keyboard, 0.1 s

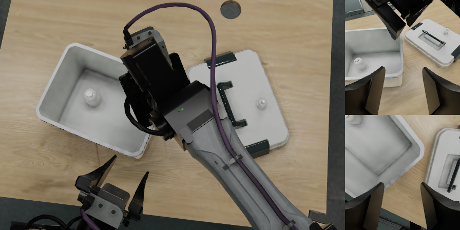R -24 772 206, -21 88 43, 90 1 43, 58. L -77 737 74, 42 12 90, 90 5 -43, 60. Camera 949, 0 97 23, 100 0 0

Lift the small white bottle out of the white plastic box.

R> a8 f5 w2 x2 L> d5 s2 l1
